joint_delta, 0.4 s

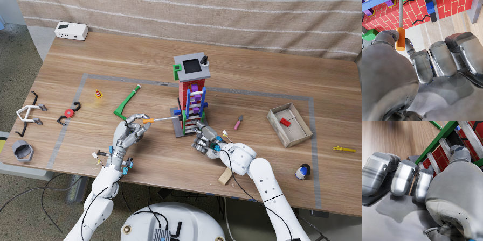R joints -45 -36 -24 -104 111 -34 -50, 564 -43 97, 49 87 1, 2 -3 100, 43, tips -53 -136 235, -50 -190 235, -20 -143 134, 1 -143 131, 21 -149 124. L joints 67 17 15 -86 -23 -30 -2, 522 112 176, 34 -91 24, 92 27 -28, 12, tips -61 155 216, -62 175 217, -32 149 122, -11 151 120, 9 156 112. Camera 32 -62 1116, 47 6 -88, 12 -99 0

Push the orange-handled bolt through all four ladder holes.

R508494500514513480516457t500500500i500500500m500500500 L507492507478519519529488t500500500i500500500
